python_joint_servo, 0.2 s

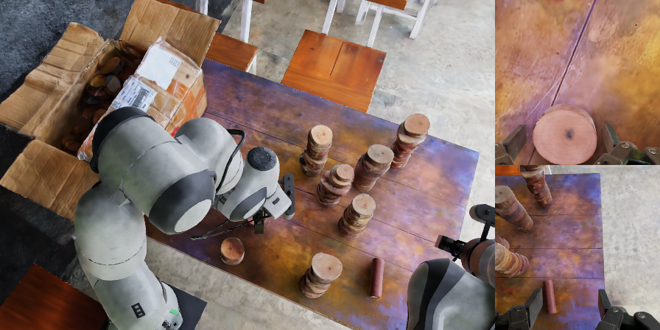R joints -5 -63 -6 -168 0 130 -9, 344 -332 333, 43 2 -90, 1 -100 -2, 66. L joints -31 11 6 -157 -5 167 46, 361 137 12, -1 0 -100, -92 -40 1, 88. Camera -108 -40 1269, 43 19 -88, 41 -91 0
right.servo_j([-0.085, -1.097, -0.105, -2.935, -0.006, 2.262, -0.161])
right.gripper.move(0.066)
left.servo_j([-0.535, 0.195, 0.110, -2.737, -0.083, 2.915, 0.811])
left.gripper.move(0.088)

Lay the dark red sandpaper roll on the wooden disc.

right.servo_j([-0.050, -1.075, -0.088, -3.009, 0.003, 2.340, -0.156])
left.servo_j([-0.544, 0.161, 0.121, -2.746, -0.068, 2.891, 0.800])
left.gripper.move(0.087)
